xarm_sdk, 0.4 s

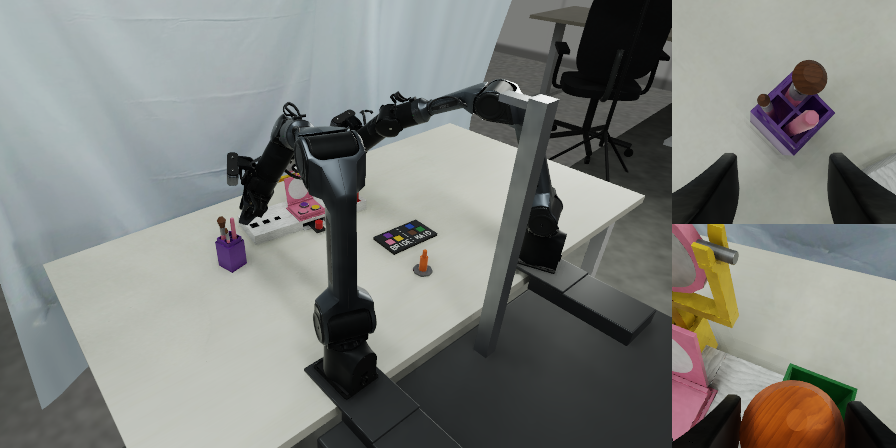R 502 -68 150, 70 17 -70, 26 -96 3, 46. L 387 271 158, 33 38 -87, 88 -46 14, 41. Camera -481 634 722, 69 -48 -54, -58 -82 0
right.set_servo_cartesian([502.2, -67.9, 149.6, 177.7, -45.7, 16.8])
right.set_gripper_position(396)
left.set_servo_cartesian([387.3, 271.2, 157.8, 171.0, -28.8, 66.6])
left.set_gripper_position(350)

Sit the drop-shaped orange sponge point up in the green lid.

right.set_servo_cartesian([523.6, -77.7, 130.8, 180.1, -45.2, 11.5])
right.set_gripper_position(294)
left.set_servo_cartesian([391.5, 269.6, 156.6, 171.0, -29.8, 66.4])
left.set_gripper_position(346)
